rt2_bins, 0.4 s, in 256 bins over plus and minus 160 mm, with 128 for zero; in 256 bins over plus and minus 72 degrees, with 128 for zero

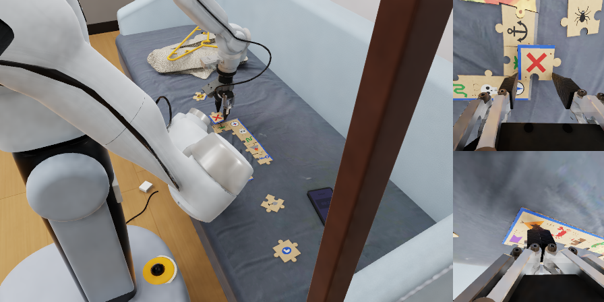R 397 85 11, 42 22 -88, -47 89 -1, 0. L 510 372 42, -9 7 -99, -9 99 8, 50. Camera 81 -682 823, 30 70 -64, 92 -40 -1

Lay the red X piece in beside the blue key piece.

0 128 128 128 128 128 128 255 137 87 130 126 124 159 151
